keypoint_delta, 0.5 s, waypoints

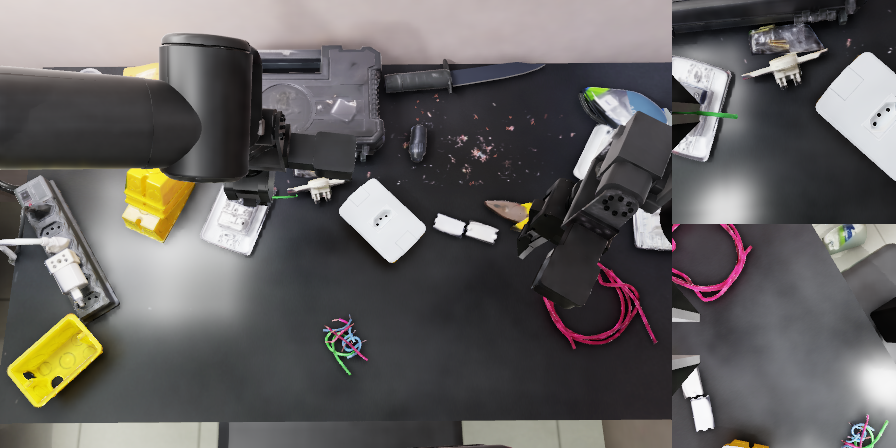R 259 701 170, -9 98 -15, -85 0 52, 26. L -103 744 264, 1 100 -1, -8 -1 -100, 2. Camera 862, 0 96 28, 100 0 0

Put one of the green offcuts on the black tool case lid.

R397538441505504536512501489 L435501617499500508496499499
